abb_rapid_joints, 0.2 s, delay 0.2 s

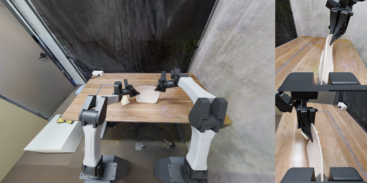R joints 1 124 114 -49 -55 -66, 505 -126 170, 27 83 -49, 96 -22 17, 3. L joints -8 129 83 36 68 9, 507 23 122, 24 -97 -7, -97 -24 1, 3. Camera 30 15 650, 69 3 -72, 2 -100 -2
T_ROB_R: MoveAbsJ [0.8,123.9,113.6,-49.4,-55.3,-66.0], vmax, fine, tool0;
T_ROB_R: g_MoveTo 2.9;
T_ROB_L: MoveAbsJ [-7.9,129.4,83.0,35.9,68.2,8.8], vmax, fine, tool0;
T_ROB_L: g_MoveTo 3.0;

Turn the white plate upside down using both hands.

T_ROB_R: MoveAbsJ [-0.7,122.7,115.7,-53.0,-56.1,-68.4], vmax, fine, tool0;
T_ROB_R: g_MoveTo 37.7;
T_ROB_L: MoveAbsJ [-7.9,129.4,82.8,36.2,68.3,8.5], vmax, fine, tool0;
T_ROB_L: g_MoveTo 0.0;
